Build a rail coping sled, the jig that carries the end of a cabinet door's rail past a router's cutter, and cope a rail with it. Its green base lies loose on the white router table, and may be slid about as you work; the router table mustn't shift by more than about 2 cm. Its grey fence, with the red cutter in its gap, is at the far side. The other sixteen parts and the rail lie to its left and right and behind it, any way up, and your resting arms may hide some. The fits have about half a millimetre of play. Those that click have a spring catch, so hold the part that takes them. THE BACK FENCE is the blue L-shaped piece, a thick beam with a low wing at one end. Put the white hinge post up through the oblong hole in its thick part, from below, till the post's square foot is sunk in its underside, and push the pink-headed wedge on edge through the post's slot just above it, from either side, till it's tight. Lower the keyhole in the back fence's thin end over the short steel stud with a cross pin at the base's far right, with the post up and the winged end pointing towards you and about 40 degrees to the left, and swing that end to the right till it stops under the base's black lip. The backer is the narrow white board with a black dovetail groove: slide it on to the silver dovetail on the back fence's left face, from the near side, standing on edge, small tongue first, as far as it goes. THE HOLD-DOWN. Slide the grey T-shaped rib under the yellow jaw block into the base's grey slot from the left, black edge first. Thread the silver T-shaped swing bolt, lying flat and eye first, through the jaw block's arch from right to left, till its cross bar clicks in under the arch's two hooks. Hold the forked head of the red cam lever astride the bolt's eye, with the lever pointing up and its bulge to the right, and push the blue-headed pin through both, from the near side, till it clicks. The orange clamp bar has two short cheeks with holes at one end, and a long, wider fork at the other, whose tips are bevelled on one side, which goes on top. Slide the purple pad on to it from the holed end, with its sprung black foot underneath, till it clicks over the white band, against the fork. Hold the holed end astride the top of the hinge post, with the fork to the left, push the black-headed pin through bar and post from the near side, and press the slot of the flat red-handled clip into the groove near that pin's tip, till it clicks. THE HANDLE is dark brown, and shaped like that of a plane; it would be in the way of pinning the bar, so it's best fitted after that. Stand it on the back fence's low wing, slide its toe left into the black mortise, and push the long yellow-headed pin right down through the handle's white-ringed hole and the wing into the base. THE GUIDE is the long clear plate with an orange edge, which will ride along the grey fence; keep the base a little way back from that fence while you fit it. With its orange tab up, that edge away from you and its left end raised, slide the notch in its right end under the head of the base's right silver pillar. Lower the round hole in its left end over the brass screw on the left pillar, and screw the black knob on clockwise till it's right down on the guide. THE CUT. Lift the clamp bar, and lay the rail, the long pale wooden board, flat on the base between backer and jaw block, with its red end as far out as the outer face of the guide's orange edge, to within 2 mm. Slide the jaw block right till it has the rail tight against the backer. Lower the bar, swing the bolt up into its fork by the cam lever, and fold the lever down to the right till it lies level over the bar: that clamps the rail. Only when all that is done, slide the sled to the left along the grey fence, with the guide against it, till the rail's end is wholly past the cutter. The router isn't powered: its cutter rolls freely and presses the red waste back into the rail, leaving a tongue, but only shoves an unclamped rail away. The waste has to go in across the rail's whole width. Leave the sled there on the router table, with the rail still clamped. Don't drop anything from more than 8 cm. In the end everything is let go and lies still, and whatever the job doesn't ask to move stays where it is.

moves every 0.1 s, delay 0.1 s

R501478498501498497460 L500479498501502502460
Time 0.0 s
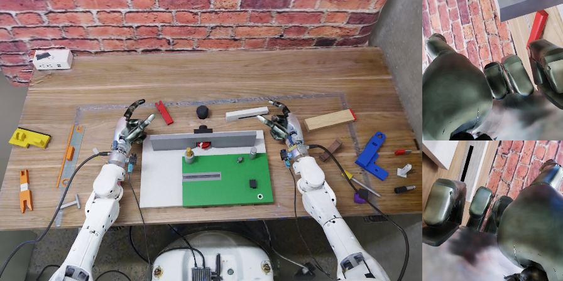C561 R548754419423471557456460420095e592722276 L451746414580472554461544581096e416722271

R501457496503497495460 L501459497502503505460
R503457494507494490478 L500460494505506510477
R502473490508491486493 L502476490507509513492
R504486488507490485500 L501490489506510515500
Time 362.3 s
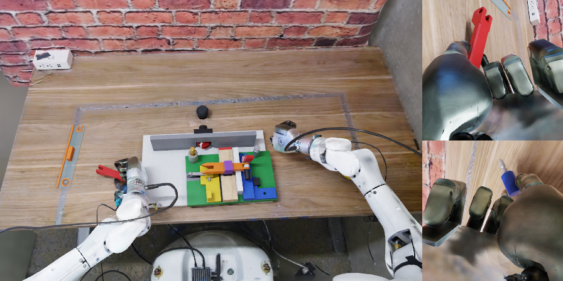C561 R570773406520586546592499461017e614702284 L423773369426562525533500595021e394708259

R494471499 L505479504501500493490
R488465495501499499490 L510482503499499487490
R487471495501498499490 L507485503500499489490
R488472495502498499490 L506485504500499489490
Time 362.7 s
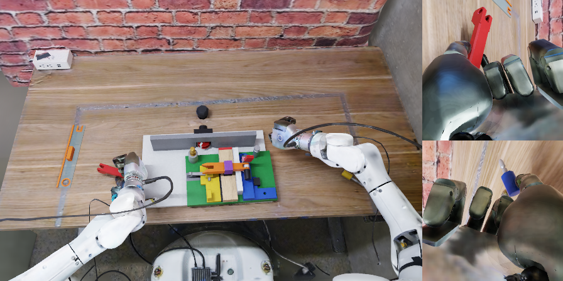C561 R567764404520587546593499462017e617699284 L426768369433571523532498595021e391704259

R486469493501498498490 L509486501499498486490
R487472495 L506485504500499489490
R487471495502498499490 L507486504500499489490
R485468493501498499490e506489502 L509487502499498486490
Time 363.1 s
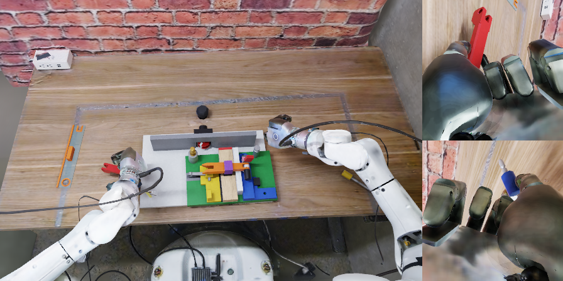C561 R562755400520586546593497465017e618698284 L430765368447582520529495595021e388700258

R487473494e505490503 L506487503500499489490
R486474494502497498490 L505487503500499489490
R481474489501497498490 L509489501499498486490
R483475493 L506489503500498489490
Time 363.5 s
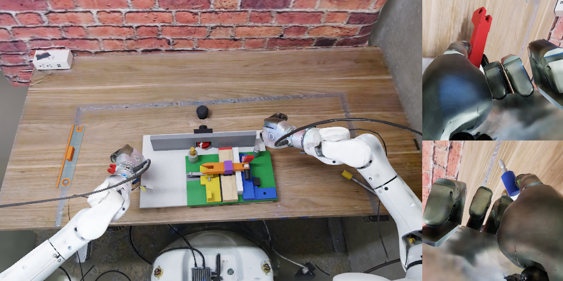C561 R556746395521586546594495467017e619695284 L434762368464592517526493596021e386697257

R482476493502498499490 L505490503500499489490
R478477488501497498490 L508490502499499486490
R479479490501497499490 L503491503499498490490
R479480491501497499490 L503491503499498490490
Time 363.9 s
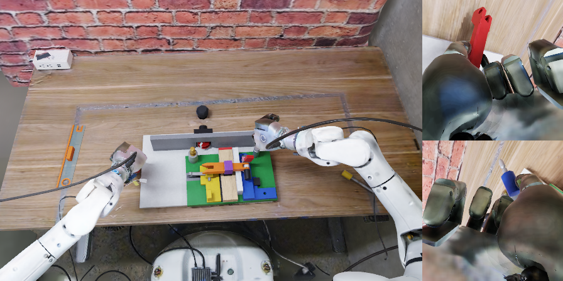C561 R548738390521586547595493471017e619694286 L438759368481597514523490597021e384694254

R476481487501497498490 L509491502499498486490
R477483489501497499490 L505492502500498489490
R477485488501497499490 L505494502499498489490
R474485485500497498490 L508494501498499486490
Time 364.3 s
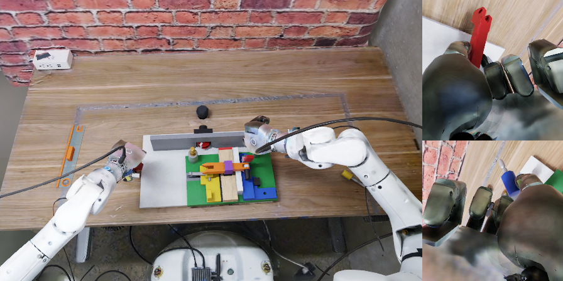C561 R540733385521585548596491474017e617695289 L442757368498599512519488598021e384694252

R476487487500496499490 L505493502499499490490
R476488488501496499490 L504493503499498490490
R474489485501497498490 L509493501499498485490
R475491486501497499490 L505495502499498489490
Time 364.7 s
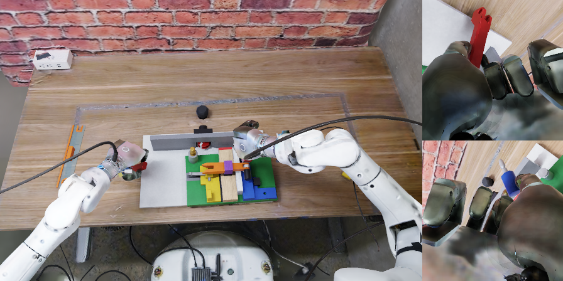C561 R532729378521585548597488478017e615695293 L446755368516598509516488598021e385695250

R475493486500497499490 L504496502498498489490
R472494484500497498490 L509494501498498486490
R474494486500496499490 L505495503499498489490
R475497485500496499490 L506496502499498489490
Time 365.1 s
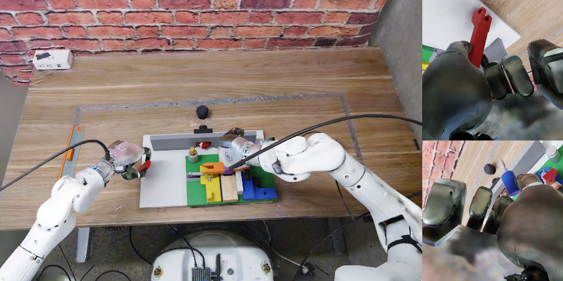C561 R522728371522585548597485483017e610696298 L450754368534594507511488599021e386698248

R473499484501497498490 L509495502499498486490
R474500485500497499490 L506496501499499489490
R474502484500497499490 L505498501498499489490
R473504483500497498490 L508496502498498486490
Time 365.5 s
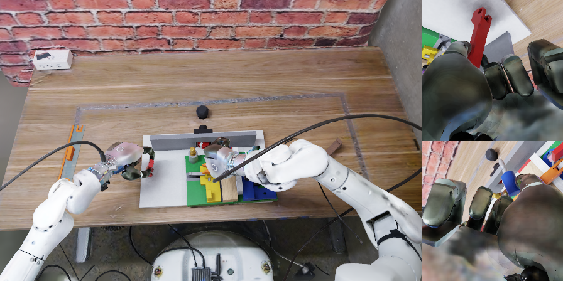C561 R513728365522584549598483486017e605699302 L454753367550587506508489599021e389701246

R476504484500496499490 L506497503499498489490
R477507485500496499490 L507497501499498488490
R475510485500497499490e487502510 L510496501498498485490
R477508485e491498510 L507499501498498489490
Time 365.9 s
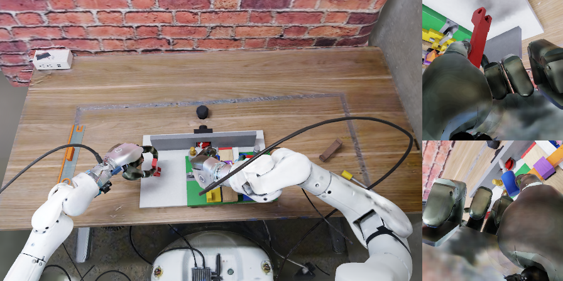C561 R504731358522584550598480491017e599702304 L457751367565575505504490599021e391705245

R479511486499497499490 L507499502498498489490
R476515485500497498490 L510496501498499486490
R480514487 L507499501499499489490
R481518487499498499490 L507499502498498489490
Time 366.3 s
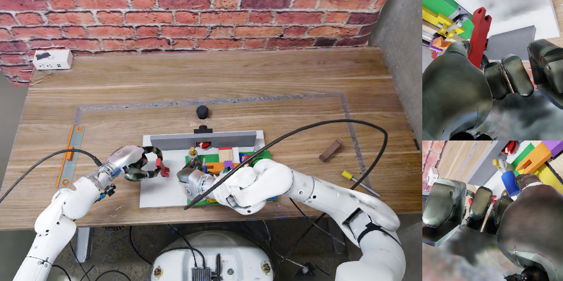C561 R495736352521584550597478495017e594704306 L461751367578563504501493600021e395709245

R481524488499498498490e490505502 L510498502498498485490
R484521488e494502503 L508499501499499488490
R485521488499497499490 L508502501498499489490
R482524489 L510499501497498486490
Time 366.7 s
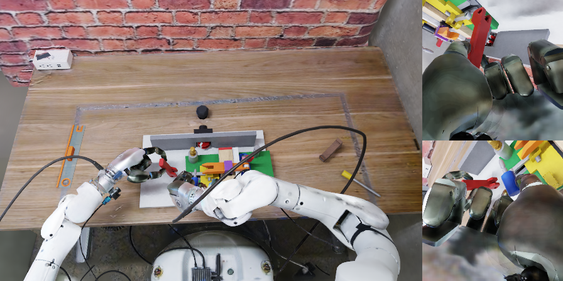C561 R489745348522584550597476497017e590707306 L465750367588548504498495600021e399714246

R486521489499498499490 L509501501498498489490
R490524493 L509502501498499489490
R493525501 L509500501498499487490
R496527500499499499490 L509502501498499489490
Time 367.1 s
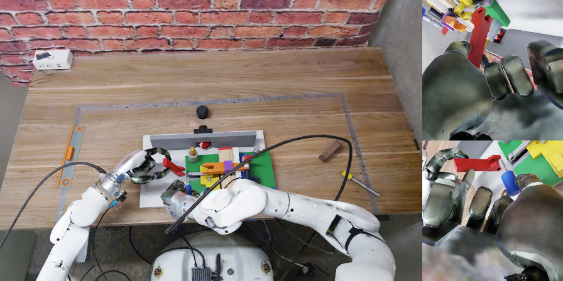C561 R484754345521583551597475500017e586710304 L469750367595531505495499600021e404718247

R497514500 L505502501499499494490
R500509504 L503500501500499495490
R501509507 L503499501500499494490
R504511508 L504501501499499495490
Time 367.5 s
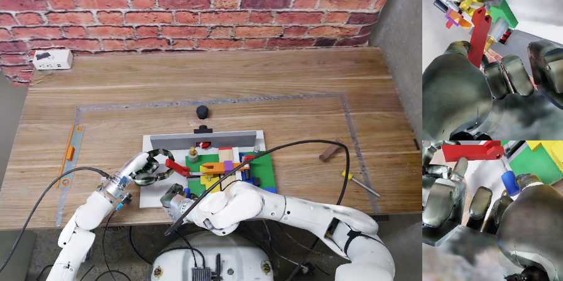C561 R483760346521584551597475501017e586711303 L471751367598520506494501600021e408720248

R504510506 L504501502499499496490
R503507505 L503499501499500496490
R502506505 L503499501500500496490
R502506505 L502500501500500497490
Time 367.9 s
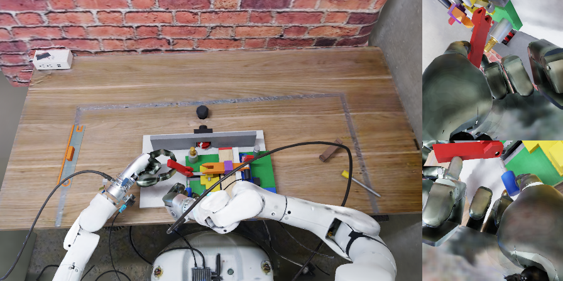C561 R484764347521584551597474501017e587711302 L472751367599514506494502600021e410722248

R503506505 L502500501500499497490
R503505505 L502499501500499498490
R502503504 L501499501
R501500502
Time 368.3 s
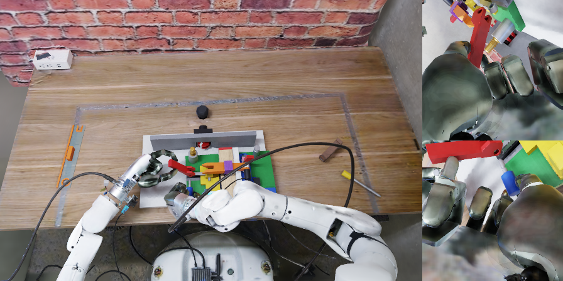C561 R485766349521584551597474501017e588711302 L473751367599510506493503600021e412723249

hold
hold
hold
hold
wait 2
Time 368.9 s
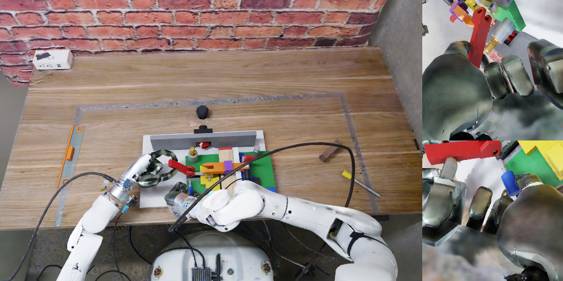C561 R485767349522584550597474501017e588711302 L473751367599510507493503600021e412723249

L499501501499498498490
L498501501498497497490
L498502500498498498490
hold
hold
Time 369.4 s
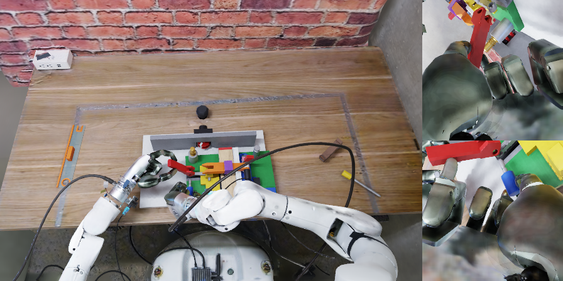C561 R485767349521584550597475501017e588711302 L473752367599508509491505599021e412723248

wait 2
L500501499
L500503499
L500504500
L500504501
L501502500
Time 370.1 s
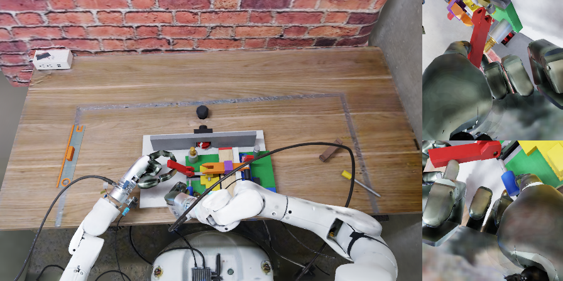C561 R485767349522584550597475501017e588711302 L472753367599508510490505599021e413723248

L501501498
L501502499
L501503501
L501503500
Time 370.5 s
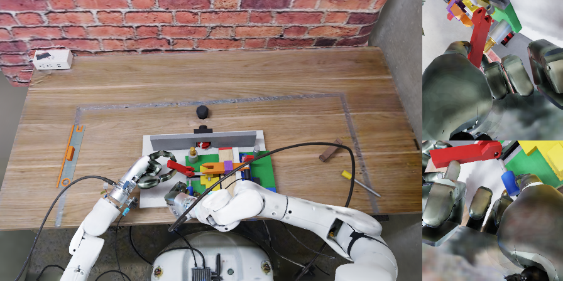C561 R485766349522584550597475501017e588711302 L472753367599508510490505599021e413724248

L501502499
L501504499
L501507499
L501507500
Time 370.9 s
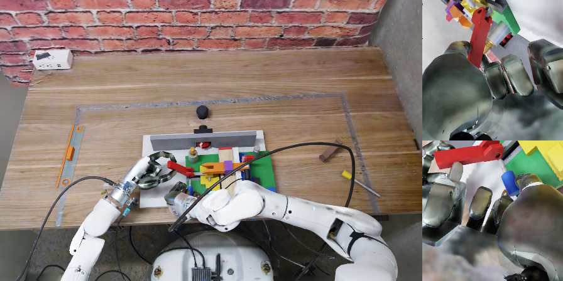C561 R485766349522584550597475501017e588711302 L472755367599508510490505599021e413724249

L501507500
L501504500
L501502500
hold
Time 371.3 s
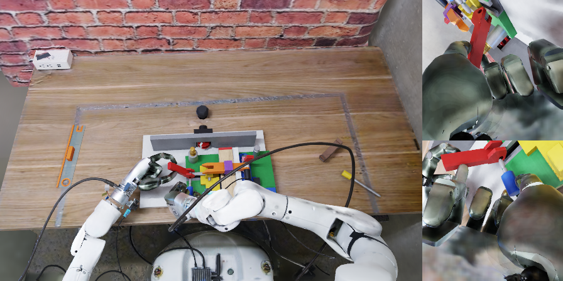C561 R485766349522584550597475501017e588711302 L472757367599508510490505599021e414724250

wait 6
L501500499500498499490
hold
hold
hold
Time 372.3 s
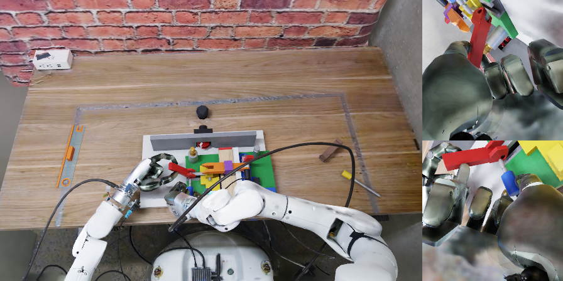C561 R485766349522584550597475501017e588711302 L473757367599507510489505599020e415725249

hold
hold
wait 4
R500503501
R500506503
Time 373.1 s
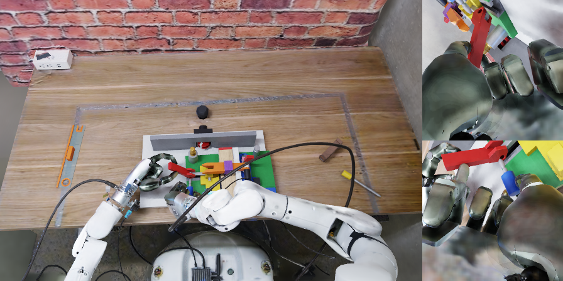C561 R485766349521584551597475501017e588711302 L473757367599507511489505599020e415725249

R501508503500500499490
R502509502
R500507501500500499490
R500504500
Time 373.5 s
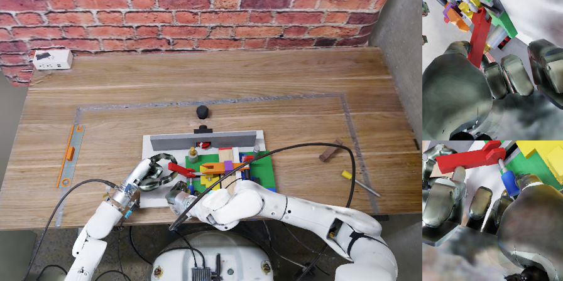C561 R485769351522583551596474500017e588711302 L473757367599507511489505599020e415725249

R499502499
R499501499
R499501499
R499501499
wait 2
R500501499499499499490
R500501498499499498490
hold
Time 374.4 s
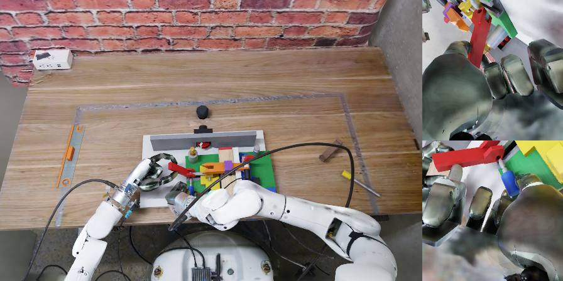C561 R485770351523583551596473501017e587711302 L473757367599507511489505599020e415725249

hold
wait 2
R500500501
R500500503
R500500504
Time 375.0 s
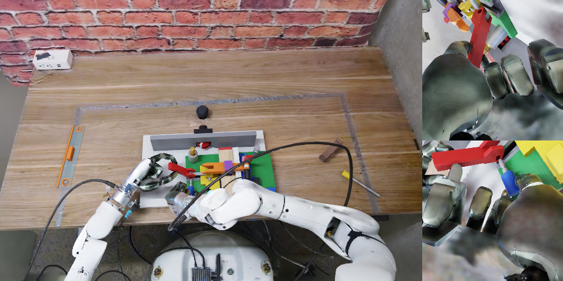C561 R485770351524583551596472501017e587711302 L473757367599507511489505599020e415725249

R500499505
R499499505
R499499505500499501490
R500499505
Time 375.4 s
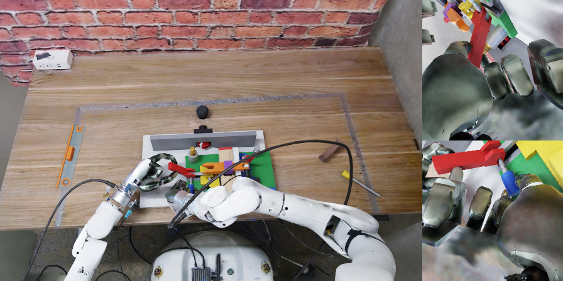C561 R485770352524583550596472502017e586711303 L473757367599507511489505599020e415725249

R502500506
R501500505
R501500503
hold
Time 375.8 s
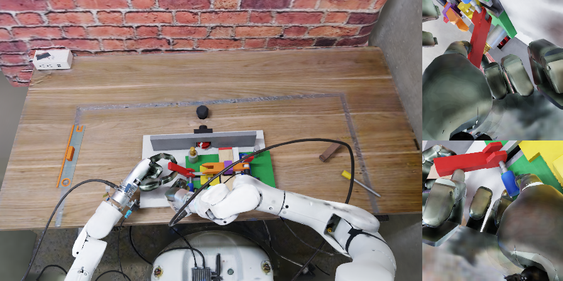C561 R485770353523583551596472502017e587710304 L473757367599507511488505599020e415725249

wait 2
R501499504
R501500506
R500500507
R500500507
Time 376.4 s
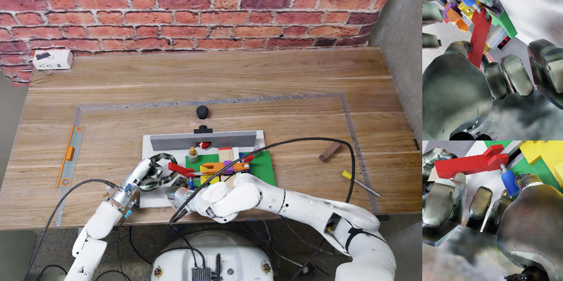C561 R485770355523583551596472502017e587710304 L473757367599507511489505599020e415725249

R500500507
R501499507
R501499507
R500500508501500500490
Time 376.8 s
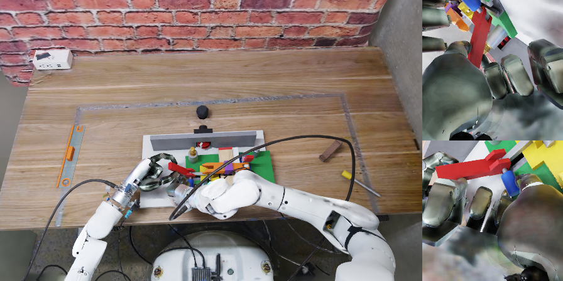C561 R485770357523583550596472503017e586709305 L473757367599507511488505599020e415725249

R500500508
R500500507
R500500504
R501499503
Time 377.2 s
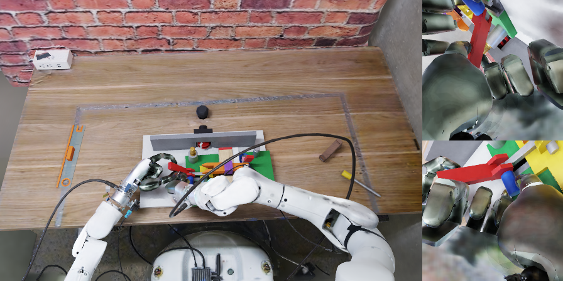C561 R485770359522583551596472503017e586709306 L473757367599507511488505599020e415725249

R501499503
R501499503
R501499503
R501499503
R501499503
R501499503
R501499503501501500516
R501499503501501500516
R501499503501501500512
hold
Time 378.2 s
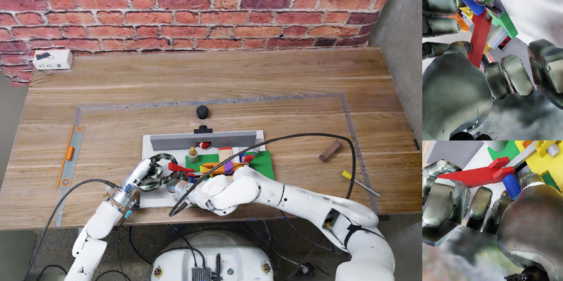C561 R485770360523583552596472502026e586708306 L473757367599507511489505599020e415725249

hold
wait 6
R498494495
R496488492
R494484491
